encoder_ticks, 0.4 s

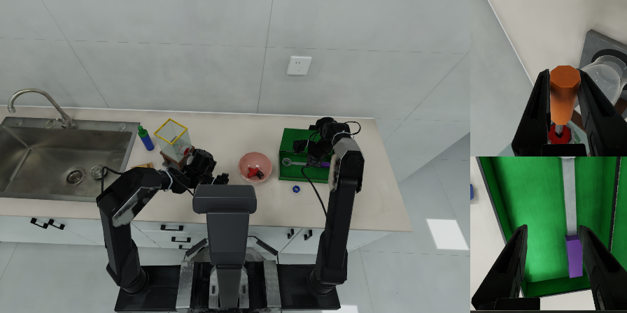R joints -5 127 -115 61 10 -82, 434 -333 92, 12 18 -98, 97 -21 8, 41. L joints -42 106 -61 -8 20 89, 377 78 144, 67 -24 -70, -59 39 -71, 22. Camera -95 -14 981, 52 -1 -85, 0 -100 1
1996,3494,741,2747,2167,1119,41,1565,3254,1355,1957,2272,3056,22

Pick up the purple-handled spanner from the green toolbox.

1969,3528,684,2756,2112,1048,41,1565,3254,1355,1957,2272,3056,0
